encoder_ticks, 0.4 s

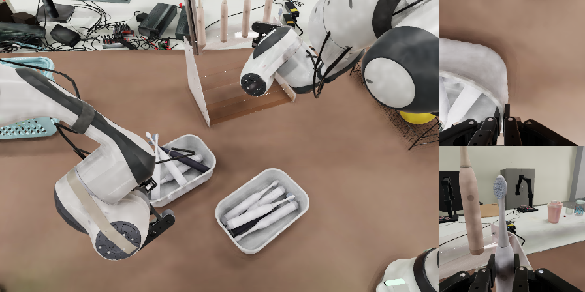R joints 48 38 -22 -101 -106 135 144, 755 -285 210, 92 -33 -22, -34 -94 1, 24. L joints -23 28 -49 -139 83 115 4, 266 153 62, 65 18 -73, -52 81 -27, 7. Camera -111 -69 769, 59 -1 -80, -2 -100 0
2590,2480,1796,898,840,3584,3687,24,1783,2370,1487,463,2997,3359,2091,7

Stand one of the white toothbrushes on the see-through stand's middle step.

2592,2482,1796,897,831,3581,3696,0,1783,2370,1487,463,2997,3359,2091,0
